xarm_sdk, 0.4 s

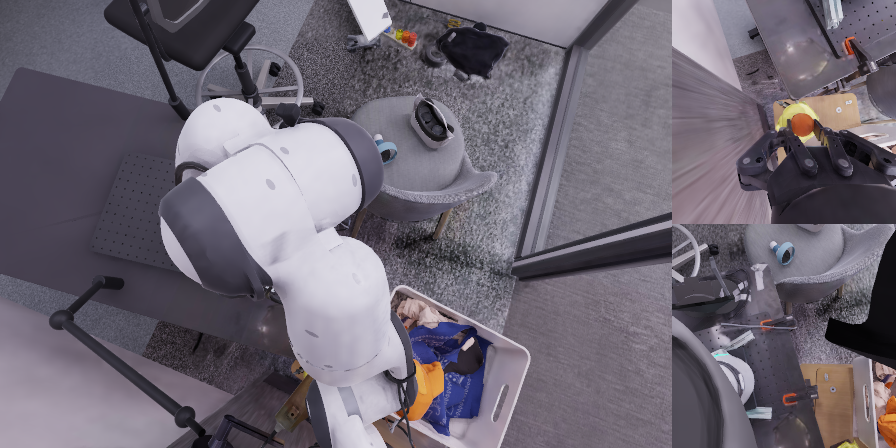R 267 -281 178, -33 18 -93, 41 91 3, 41. Camera 266 -134 1094, -7 24 -97, 96 26 0
arm.set_servo_cartesian([267.3, -281.2, 178.1, 178.3, -21.7, 156.2])
arm.set_gripper_position(394)

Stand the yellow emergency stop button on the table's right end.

arm.set_servo_cartesian([261.9, -289.3, 110.0, 179.8, -21.2, 157.0])
arm.set_gripper_position(3)
